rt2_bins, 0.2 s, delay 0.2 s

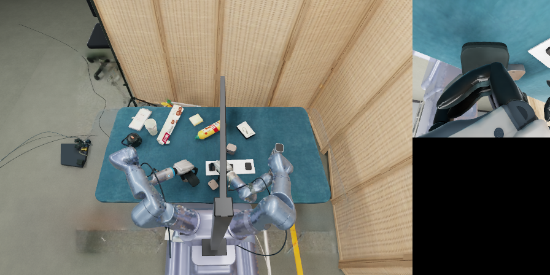R 308 -5 72, -28 59 -76, 90 43 1, 69, tips -26 88 120, -39 145 132, -35 80 77, -48 80 63, -63 77 56. L 283 133 81, -43 -40 -81, 68 -73 0, 46, tips 14 95 111, 33 136 133, 34 76 83, 44 79 65, 61 78 58. Camera -173 17 1266, 52 3 -85, 4 -100 -1

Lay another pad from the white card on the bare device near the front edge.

0 139 127 125 128 128 116 91 128 128 128 128 128 128 128 128 128 128 128 128 128 128 128 128 128 128 128 128 128 182 128 128 128 128 128 128 128 128 128 128 128 128 128 128 128
